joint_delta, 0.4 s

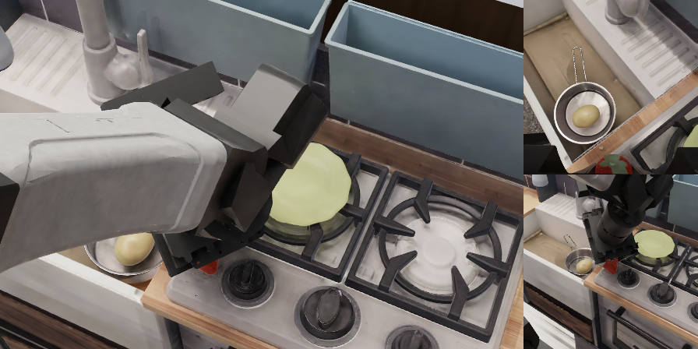R joints -10 86 43 -28 -32 -58, 279 11 21, 35 48 -80, 80 -59 -1, 35. Camera -18 -192 631, 53 24 -81, 42 -91 0

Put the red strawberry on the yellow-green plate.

R501441501496502500495
